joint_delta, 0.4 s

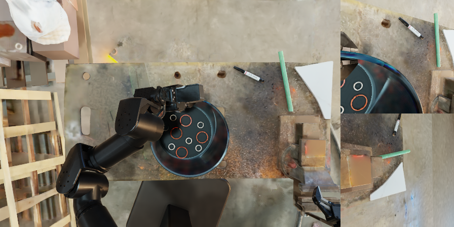R joints 22 -9 -23 -152 14 71 50, 362 -329 238, 79 21 -57, 27 -96 2, 107. L joints -26 47 -22 -112 2 58 -73, 472 228 230, 20 -57 -80, -92 -39 5, 11. Camera 398 290 1100, 1 -1 -100, 34 -94 2

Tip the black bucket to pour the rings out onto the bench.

L540557560460501465502489
